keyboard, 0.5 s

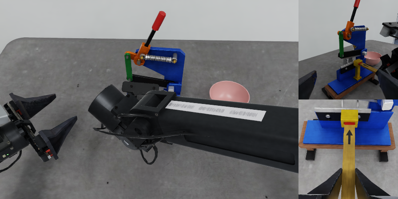R -9 492 368, 6 75 66, 99 1 -10, 16. L -181 407 343, 73 -1 68, 68 -1 -73, 80. Camera 618, 0 74 67, 100 0 0

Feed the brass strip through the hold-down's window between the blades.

R> d1 w12 x16
